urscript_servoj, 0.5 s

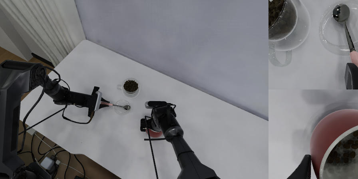R joints 39 158 -124 -4 54 16, 411 32 64, 12 5 -99, 46 -89 1, 91. L joints 24 146 -62 78 -49 25, 406 299 45, 50 -59 -63, -86 -25 -44, 10. Camera 142 10 823, 45 23 -86, 48 -87 2
servoj([0.6841, 2.7509, -2.1641, -0.0652, 0.9464, 0.2706]) # right
rq_move(23) # right
servoj([0.4112, 2.5539, -1.0812, 1.3699, -0.8533, 0.4315]) # left
rq_move(229) # left

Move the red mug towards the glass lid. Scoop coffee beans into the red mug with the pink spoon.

servoj([0.6862, 2.7771, -2.1955, -0.0658, 0.9621, 0.2723]) # right
rq_move(0) # right
rq_move(255) # left
